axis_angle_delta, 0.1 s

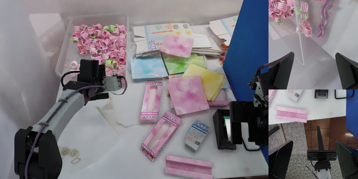R 274 -258 303, 47 0 -88, -2 -100 -1, 87. L 599 272 147, 74 9 -67, -66 -9 -75, 86. Camera 6 -7 855, 61 9 -79, 5 -100 -7

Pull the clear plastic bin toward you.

right position: 0.0 0.0 0.0
left position: 1.8 -0.4 1.3; rotation: 0.15 -0.75 -0.65 4.8; gripper: 8.7
